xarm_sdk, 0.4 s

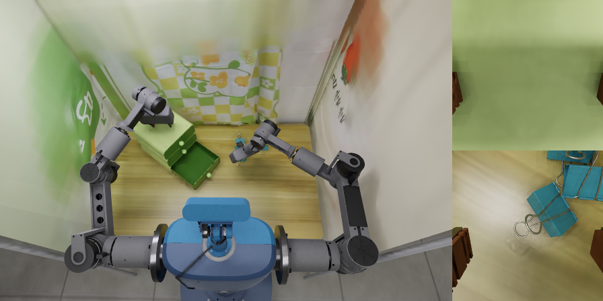R 475 -72 85, 30 19 -94, 47 -88 -3, 60. L 547 280 235, 21 0 -98, 1 -100 1, 68. Camera -116 -37 1232, 47 3 -88, 2 -100 -2
right.set_servo_cartesian([475.2, -72.1, 85.4, -178.4, -20.5, 27.8])
right.set_gripper_position(746)
left.set_servo_cartesian([547.1, 280.2, 235.5, 179.7, -12.1, 0.6])
left.set_gripper_position(850)

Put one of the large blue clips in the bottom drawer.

right.set_servo_cartesian([534.7, -167.4, 84.5, -179.6, -14.6, 3.8])
right.set_gripper_position(744)
left.set_servo_cartesian([547.2, 280.2, 235.5, 179.7, -12.1, 0.6])
